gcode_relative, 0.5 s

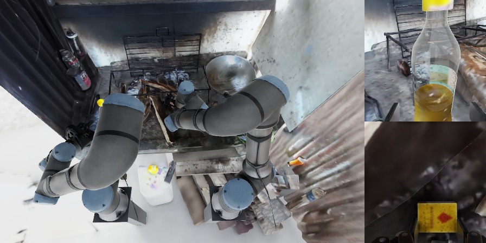R 493 -34 13, 5 16 -99, 96 -30 0, 50. L 371 372 150, 86 -40 -31, -43 -90 -5, 87. Camera -157 -43 1016, 53 -2 -85, -1 -100 1

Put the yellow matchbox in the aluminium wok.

T1 G91 G1 X0.4 Y0.2 Z-0.1 A0.0 B0.0 C0.0 S47.1
T2 G91 G1 X0.7 Y-0.4 Z-0.9 A0.0 B0.0 C0.0 S87.2
